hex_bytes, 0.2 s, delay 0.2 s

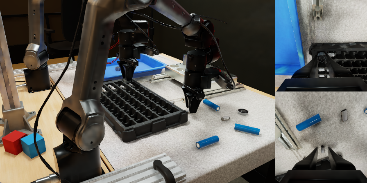R 171 353 688, 1 100 1, 9 1 -100, 30. L -41 326 899, 1 100 1, 50 0 -86, 27. Camera 375, 0 40 92, 100 0 0

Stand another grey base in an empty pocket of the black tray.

7FB7FF806800800800B3C8047FF805800800800CBF
